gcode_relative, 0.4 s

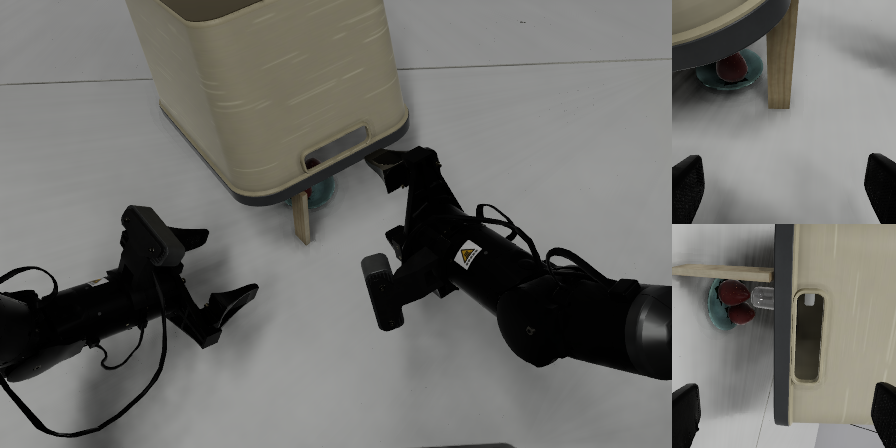R 349 -63 177, 78 45 -43, 37 22 90, 89. L 331 123 78, 54 -69 -49, -78 -62 1, 89. Camera 12 6 689, 52 -2 -86, -4 -100 0

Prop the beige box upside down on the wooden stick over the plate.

M2
